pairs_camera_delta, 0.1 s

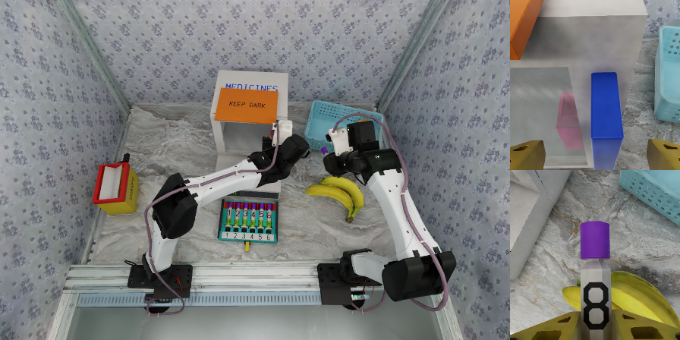R 240 -26 871, -19 -3 98, 94 -31 17, 15. L 82 -101 927, 7 -55 83, 100 6 -4, 55. Camera 978, 0 -50 -86

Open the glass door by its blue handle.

R: position x=-1 y=-1 z=-6 rotation rx=+1.0 ry=-1.1 rz=+0.0 grip=-15 | L: position x=+4 y=-7 z=+4 rotation rx=+1.3 ry=+0.4 rz=-0.9 grip=+1
